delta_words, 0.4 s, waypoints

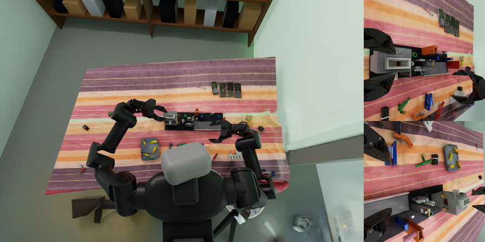R 163 1168 280, -72 69 10, 13 0 99, 92. L -125 1110 384, 71 71 -1, -3 2 -100, 41. Camera 1286, -1 96 30, 100 2 0

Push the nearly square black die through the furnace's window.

L left 33 up 13 near 11 tipaway 1 cw 1 tipright 2 open 2
